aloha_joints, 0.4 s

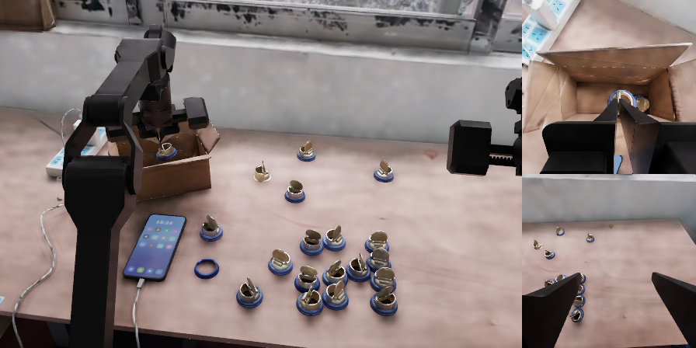R joints 0 69 75 -45 0 -1, 350 -230 279, 77 0 -64, 0 -100 1, 85. L joints 9 135 133 -61 -8 -17, 551 341 126, 42 21 -88, 46 -89 1, 1. Camera -197 -1 623, 79 14 -59, 18 -98 0
[0.156, 2.361, 2.321, -1.063, -0.142, -0.289, 0.01, -0.007, 1.212, 1.308, -0.791, -0.004, -0.009, 0.99]

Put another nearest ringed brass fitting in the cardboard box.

[0.160, 2.416, 2.335, -1.075, -0.126, -0.292, 0.00, -0.007, 1.212, 1.308, -0.791, -0.004, -0.009, 0.99]
